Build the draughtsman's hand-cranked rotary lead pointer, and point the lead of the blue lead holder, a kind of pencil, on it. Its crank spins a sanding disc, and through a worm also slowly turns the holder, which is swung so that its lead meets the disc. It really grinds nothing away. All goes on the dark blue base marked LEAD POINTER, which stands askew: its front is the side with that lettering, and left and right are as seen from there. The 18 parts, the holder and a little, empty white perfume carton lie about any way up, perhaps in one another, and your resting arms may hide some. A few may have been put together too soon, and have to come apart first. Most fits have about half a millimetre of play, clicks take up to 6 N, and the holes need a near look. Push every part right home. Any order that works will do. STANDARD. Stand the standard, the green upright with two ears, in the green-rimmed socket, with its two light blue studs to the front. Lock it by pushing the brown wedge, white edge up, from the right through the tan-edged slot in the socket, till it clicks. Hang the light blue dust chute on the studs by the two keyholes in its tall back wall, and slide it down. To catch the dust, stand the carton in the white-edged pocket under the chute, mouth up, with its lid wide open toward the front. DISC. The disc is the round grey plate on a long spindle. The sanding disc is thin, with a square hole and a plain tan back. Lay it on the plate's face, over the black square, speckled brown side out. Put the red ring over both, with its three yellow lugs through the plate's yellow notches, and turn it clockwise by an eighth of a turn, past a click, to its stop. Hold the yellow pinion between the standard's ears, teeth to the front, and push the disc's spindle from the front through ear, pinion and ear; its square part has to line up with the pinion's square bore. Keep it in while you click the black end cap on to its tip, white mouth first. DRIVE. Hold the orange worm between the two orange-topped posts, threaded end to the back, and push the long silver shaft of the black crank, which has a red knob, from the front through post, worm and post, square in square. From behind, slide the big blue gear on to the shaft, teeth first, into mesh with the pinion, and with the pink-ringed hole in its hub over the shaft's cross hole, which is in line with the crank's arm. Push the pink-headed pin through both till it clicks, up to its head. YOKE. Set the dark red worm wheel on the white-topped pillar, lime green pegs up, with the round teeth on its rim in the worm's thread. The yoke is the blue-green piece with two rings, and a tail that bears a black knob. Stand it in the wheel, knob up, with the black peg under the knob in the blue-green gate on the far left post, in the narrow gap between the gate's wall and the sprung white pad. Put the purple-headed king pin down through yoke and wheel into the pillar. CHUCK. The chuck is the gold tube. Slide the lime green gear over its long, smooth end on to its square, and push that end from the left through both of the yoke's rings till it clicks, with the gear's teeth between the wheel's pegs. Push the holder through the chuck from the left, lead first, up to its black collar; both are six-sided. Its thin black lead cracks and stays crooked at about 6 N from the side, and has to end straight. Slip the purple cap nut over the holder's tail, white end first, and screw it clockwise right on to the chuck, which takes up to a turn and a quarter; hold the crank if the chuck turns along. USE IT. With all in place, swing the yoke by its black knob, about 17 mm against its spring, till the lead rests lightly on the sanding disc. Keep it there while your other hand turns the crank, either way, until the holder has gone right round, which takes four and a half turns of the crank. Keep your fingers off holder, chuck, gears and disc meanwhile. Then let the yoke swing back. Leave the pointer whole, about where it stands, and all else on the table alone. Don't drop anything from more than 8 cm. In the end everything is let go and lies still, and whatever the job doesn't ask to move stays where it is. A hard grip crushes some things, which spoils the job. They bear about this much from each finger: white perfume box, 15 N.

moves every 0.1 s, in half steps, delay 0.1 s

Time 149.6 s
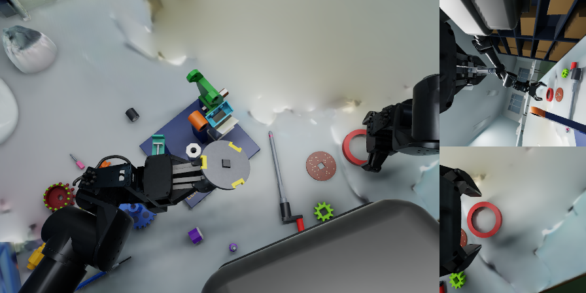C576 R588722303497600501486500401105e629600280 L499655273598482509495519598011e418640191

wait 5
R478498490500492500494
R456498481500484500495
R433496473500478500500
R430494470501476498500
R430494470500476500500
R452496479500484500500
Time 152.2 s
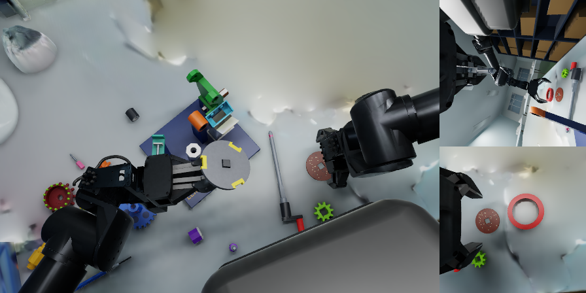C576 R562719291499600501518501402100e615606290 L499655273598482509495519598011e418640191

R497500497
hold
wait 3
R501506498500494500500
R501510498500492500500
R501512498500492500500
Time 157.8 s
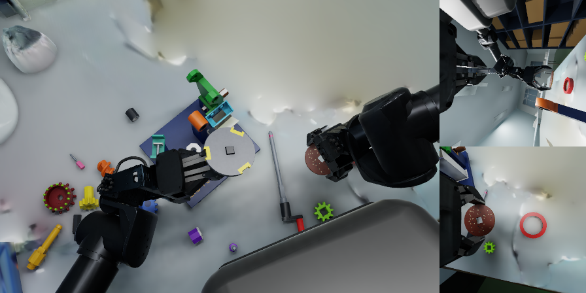C576 R554701289497600500546501411077e615594294 L502655280592465520484512598011e429648192

R470430502501486504490
R479456506503492503490
R480456504503492503490
R473442497499486502490
R466430501501482504490
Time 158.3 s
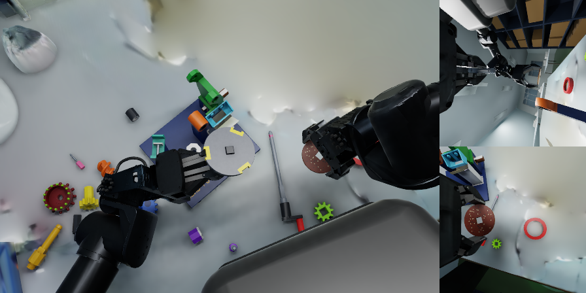C576 R549688288496600498554501416077e615587295 L502655280592465520484513598011e429648192

R477456507502490505490
R476458502502490505490
R470446496499484504490
R461432497501480504490
R473456506503488503490
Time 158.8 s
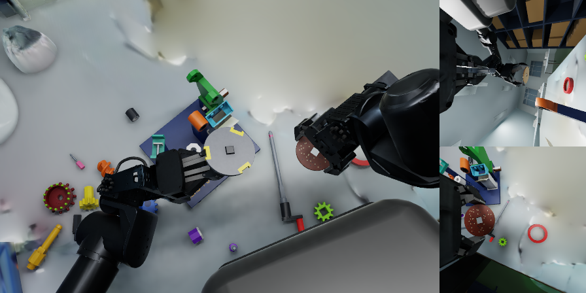C576 R543674287493600496564502423077e615579295 L502655280592465520484513598011e429648192

R472456501502488505490
R466446495499482504490
R456434498500478506490
R472458503502486505490
R470460502502486505490e485466501
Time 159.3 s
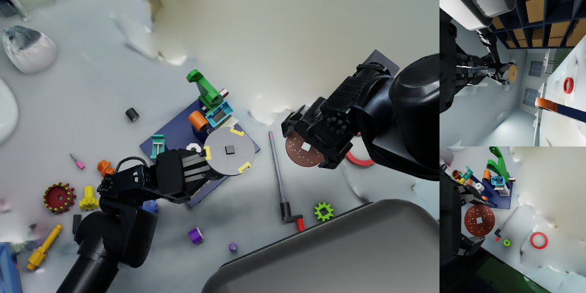C576 R535661287490599496574505433077e612571296 L502655280592465520484513598011e429648192

R462450493501480504490e480458504
R455438502502476505490
R470460502501486503490
R465462503502486505490
R458454494501478504490
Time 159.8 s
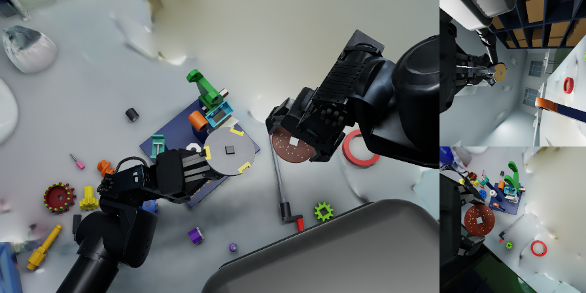C576 R528651285488599493583506444077e609564296 L502655280592465520484513598011e429648192

R452448498502474507490
R446454498502472507490
R440458496500470506490
R453470497501478504490
R456482498501478504490
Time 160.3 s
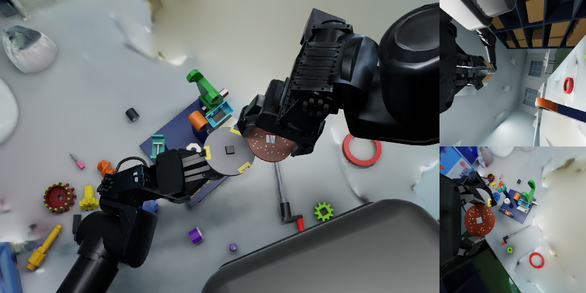C576 R516640284486598490593510465077e603559297 L502655280592465520484513598011e429648192

R454488493498474506490
R456492493498478506490
R474496495499488502490
R480506495499492502490
R481514494499490502490
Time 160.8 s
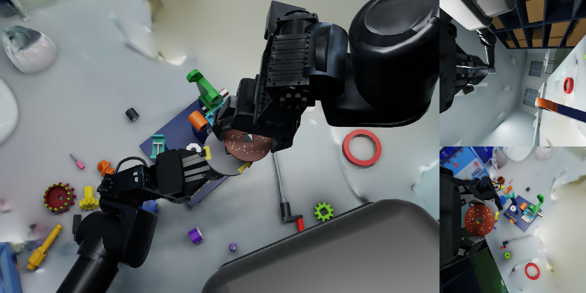C576 R507638283484598487597513480077e597558299 L502655280592465520484513598011e429648192

R481516494499492502490
R485514493497494501490
R487510494498494499490
R489510496
R489508496499496502490
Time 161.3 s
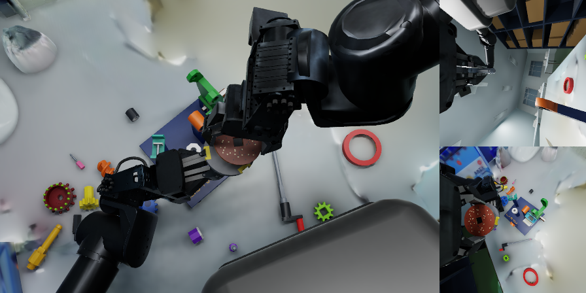C576 R503641282484598486598514486077e593560301 L502655280592465520484513598011e429648192

R489508494499494502490
R491508495
R493508496
R494504498
hold
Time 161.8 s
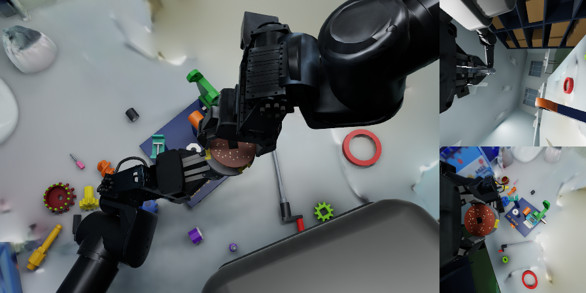C576 R502642281484598486598515489077e591560302 L502655280592465520484513598011e429648192

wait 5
R501502498
hold
R501506498
R501510498
R501512498
R501512498
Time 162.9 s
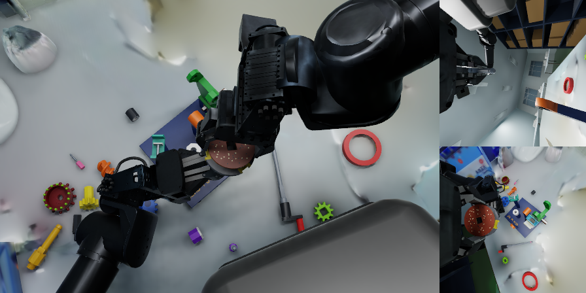C576 R501643281484598485598515489077e590561302 L502655280592465520484513598011e429648192

R498512499
R498512499
R500512500
R500512500
R500508500
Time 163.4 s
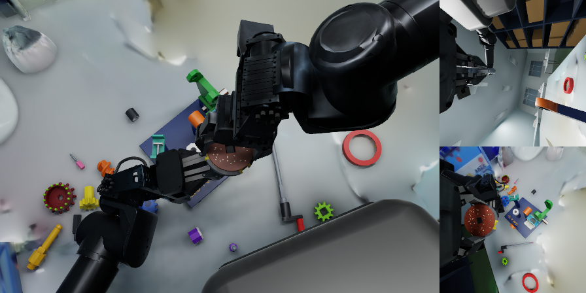C576 R501646281484598485598515489077e589562303 L502655280592465520484513598011e429648192

R502504501
hold
hold
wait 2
R502502501500500500514
R500500500500500500510
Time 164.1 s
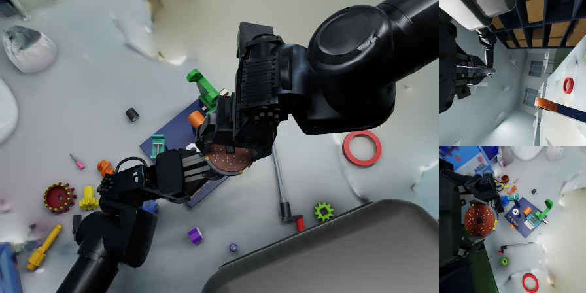C576 R501646281484598486598515489077e589562303 L502655280592465520484513598011e429648192

R500500500500500500508
hold
R503480503
R506460506
R505446510
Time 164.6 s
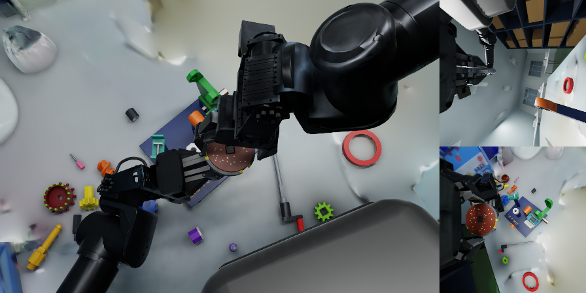C576 R502645281484598485598514489086e590562302 L502655280592465520484513598011e429648192

R503446510
R502466507
R499486504
hold
hold
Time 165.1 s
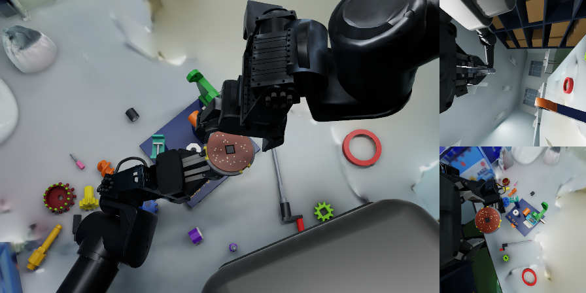C576 R503637282484598486598515489086e594559300 L502655280592465520484513598011e429648192

hold
R516506503497506501521
R529516508495514502521
R549528512495524502514
R561536512493530502500
R550528509493524502500
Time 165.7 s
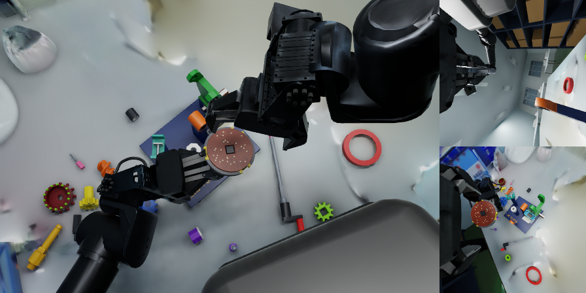C576 R509640284480597485596516477107e601561299 L502655280592465520484513598011e429648192

R547530510496522501500
R555534512496526501500
R552532509496524501500
R549534510496524499500
R554542510497526497500
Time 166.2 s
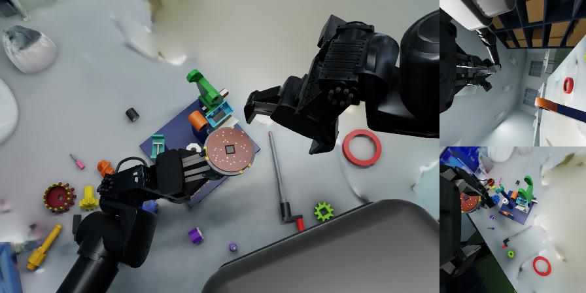C576 R523649287476596487588515454107e616568292 L502655280592465520484513598011e429648192

R554542510497524497500
R552542507497522497500
R554546510499524496500
R556550509500526494500
R555552506500524494500
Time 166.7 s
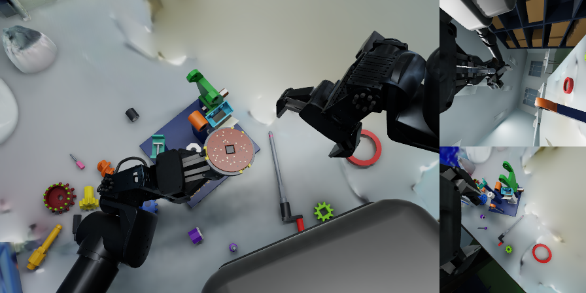C576 R537660291477597492576513436107e626575286 L502655280592465520484513598011e429648192

R555552506500522494500
R555552506499522491500
R553554505499520489500
R552556507501520490500
R552556507501520490500
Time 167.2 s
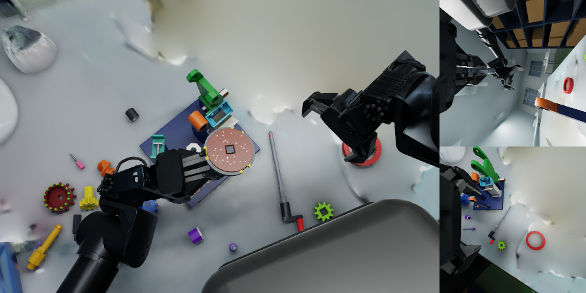C576 R548671293482598497565509425107e631580282 L502655280592465520484513598011e429648192

R552556507502518488500e494498506
R552558507503516486500e487494514
R551554511505514487500
R549556510503514486500
R551560505501514485500
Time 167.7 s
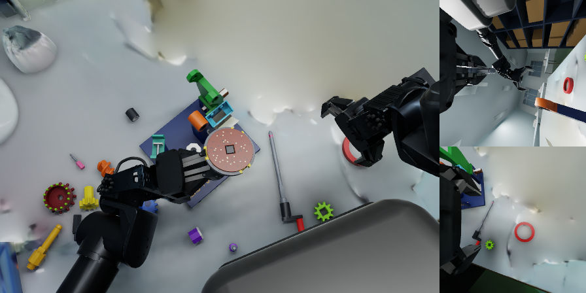C576 R562686297493600502552506415107e629582284 L502655280592465520484513598011e429648192

R549558506503512486500
R547560503503512486500e472512526
R547562505503510484500e467516529
R546560507503508484500
R545562505503508484500
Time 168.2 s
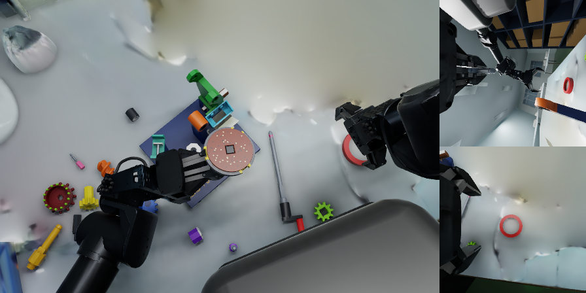C576 R572699299504600506544504410107e624585288 L502655280592465520484513598011e429648192

R545562505503508484500
R539558503503506486500
R526538498501504490500
R522532499501504492500
R520532503501502492500
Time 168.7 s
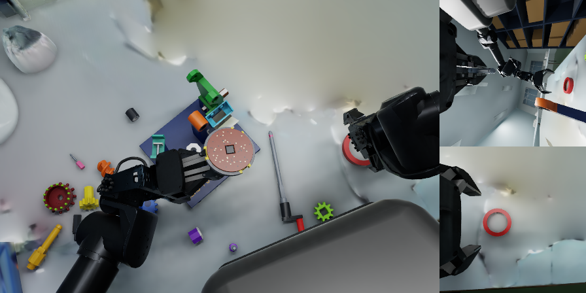C576 R581711301515598509539502408107e619593292 L502655280592465520484513598011e429648192

R521530501501502492500
R516524501502502494500
R513520500502502494500
R511516499
R506512500
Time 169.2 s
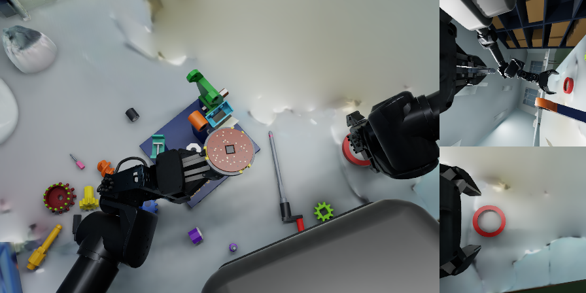C576 R586718301521597510537501407107e616597293 L502655280592465520484513598011e429648192

R508510503501500498500
R508512503501500496500
R506512500
R506510500501500496500
R504508499
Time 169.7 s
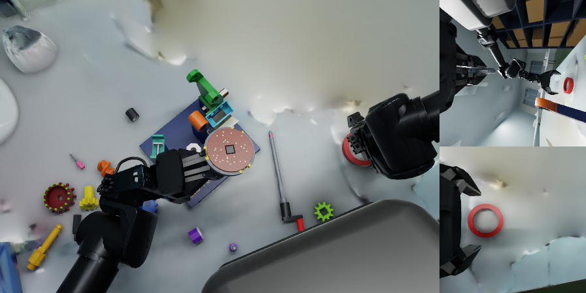C576 R587720302523597510536501407107e615598293 L502655280592465520484513598011e429648192

R500504500
hold
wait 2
R502504501
R502510501500502500500
R502512501
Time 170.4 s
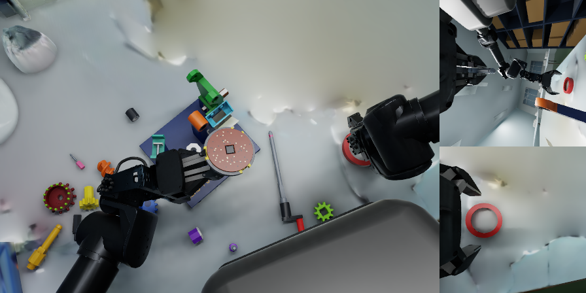C576 R588721302524596510536501407107e614600293 L502655280592465520484513598011e429648192

R502512501
R500508500
R500508500
R499510502499502502500
R501510503
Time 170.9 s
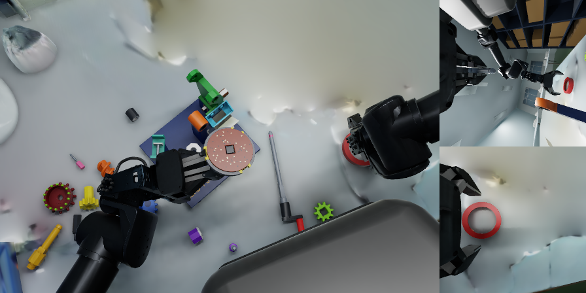C576 R588723302524597510535501406107e614601293 L502655280592465520484513598011e429648192

R502510501
R501508498
R500508500
R500510500
R502512501
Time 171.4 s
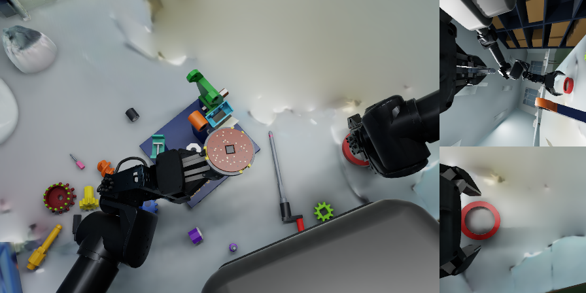C576 R589725303524597510534501406107e613602293 L502655280592465520484513598011e429648192

R500512500
R499512502
R499512502
R502512501
R502512501
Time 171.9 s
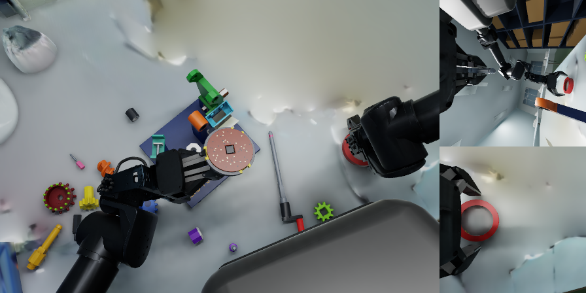C576 R590728303524597509534501406107e612603293 L502655280592465520484513598011e429648192

R500512500
R500510500
R500506500
hold
hold
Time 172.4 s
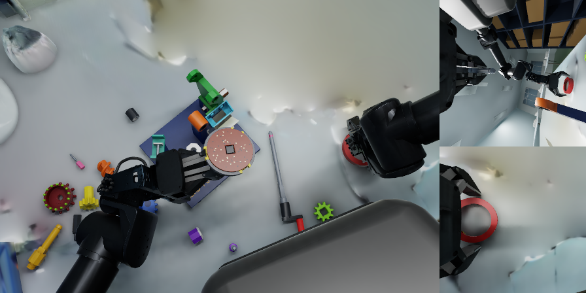C576 R590730303524597509534501406107e612605293 L502655280592465520484513598011e429648192

hold
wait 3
R500500500500500500464
R500500500500500500464
R500500500500500500472
R500500500500500500476
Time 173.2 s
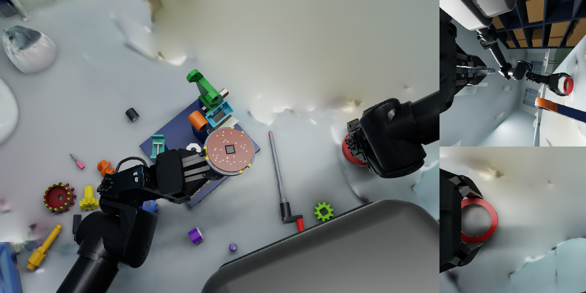C576 R590730303524597510534501406096e612604293 L502655280592465520484513598011e429648192

R500500500500500500476
R500500500500500500476
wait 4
R500480500 L489510502499498504490
R499458502 L477518505496496505490
R485440501499494502490 L463530509493492508490
R466436499501488504490 L459534509492492510490
R460438499501488504490 L459536507492492512490
